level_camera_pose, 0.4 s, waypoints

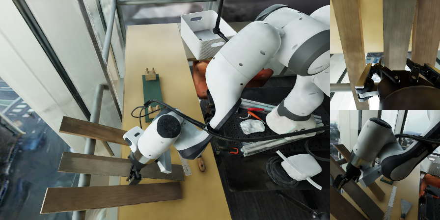R -143 712 235, -45 89 -4, 7 -2 -100, 85. Camera 827, 0 80 60, 100 0 0
R464678309455589496507498400085

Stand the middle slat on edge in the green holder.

R464678309455589495507499400046
